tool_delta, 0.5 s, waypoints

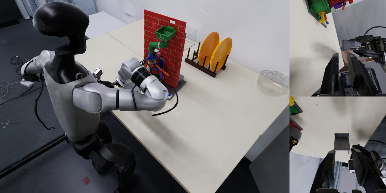R -95 566 627, -21 81 55, -80 18 -57, 25. L -156 599 658, 99 3 -13, -1 -95 -31, 12. Camera 683, 0 72 70, 100 0 0

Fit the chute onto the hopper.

R475492476519486516475 L542496486519504535541
